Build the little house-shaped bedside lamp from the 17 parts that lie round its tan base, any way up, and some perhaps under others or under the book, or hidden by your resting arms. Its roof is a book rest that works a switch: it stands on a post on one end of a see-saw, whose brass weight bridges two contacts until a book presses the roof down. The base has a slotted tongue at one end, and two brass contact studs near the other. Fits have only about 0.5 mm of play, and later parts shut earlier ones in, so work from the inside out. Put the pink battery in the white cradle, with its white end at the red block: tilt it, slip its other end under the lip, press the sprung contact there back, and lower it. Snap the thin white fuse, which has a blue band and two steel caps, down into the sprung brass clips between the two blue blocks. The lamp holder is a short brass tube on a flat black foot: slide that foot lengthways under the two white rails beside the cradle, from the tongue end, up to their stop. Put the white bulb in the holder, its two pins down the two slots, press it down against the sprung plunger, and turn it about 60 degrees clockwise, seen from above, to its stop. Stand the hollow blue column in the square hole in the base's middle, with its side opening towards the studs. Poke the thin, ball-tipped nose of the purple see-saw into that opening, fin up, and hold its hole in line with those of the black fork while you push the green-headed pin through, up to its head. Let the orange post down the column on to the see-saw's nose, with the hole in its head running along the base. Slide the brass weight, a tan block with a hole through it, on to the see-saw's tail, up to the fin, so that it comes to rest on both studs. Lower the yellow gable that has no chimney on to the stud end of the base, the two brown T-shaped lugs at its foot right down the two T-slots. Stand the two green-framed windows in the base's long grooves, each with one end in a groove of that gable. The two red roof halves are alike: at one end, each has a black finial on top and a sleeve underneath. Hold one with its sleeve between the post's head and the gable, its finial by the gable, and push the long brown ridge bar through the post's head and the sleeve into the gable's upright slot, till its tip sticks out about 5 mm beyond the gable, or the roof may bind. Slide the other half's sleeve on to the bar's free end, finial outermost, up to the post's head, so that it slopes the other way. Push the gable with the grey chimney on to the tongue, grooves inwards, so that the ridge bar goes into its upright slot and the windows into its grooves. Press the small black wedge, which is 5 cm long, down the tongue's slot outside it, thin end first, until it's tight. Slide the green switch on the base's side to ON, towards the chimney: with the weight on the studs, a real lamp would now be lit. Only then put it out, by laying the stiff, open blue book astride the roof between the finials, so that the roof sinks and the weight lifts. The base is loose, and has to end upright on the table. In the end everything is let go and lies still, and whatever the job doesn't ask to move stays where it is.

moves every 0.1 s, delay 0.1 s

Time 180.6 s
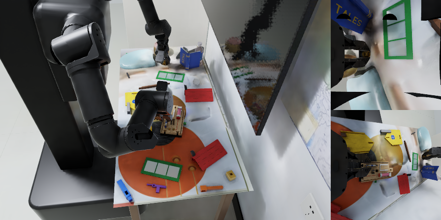C546 R501735462508587549599499485017e467647359 L500754611511591539404500527025e461615586

L500501498500500500476
L500501498500500500476
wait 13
R492495500501502507500 L500497498
R484491500502503515500 L500493499
